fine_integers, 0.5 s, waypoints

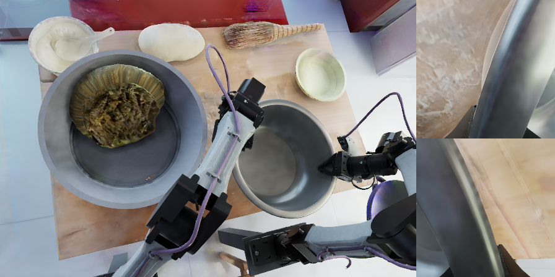R 185 -400 78, 11 33 -94, -38 -86 -35, 18. L 301 -131 86, -18 -31 -93, -36 -86 35, 17. Camera 177 174 860, 18 -29 -94, -20 -95 25
18482,-40045,7814,-27293,5768,-596,1831,30088,-13098,8581,27352,-5603,-1636,1726

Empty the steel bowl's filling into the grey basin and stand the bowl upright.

17697,-38853,8273,-26470,6198,-389,0,30131,-13246,8327,27182,-6278,-1453,0
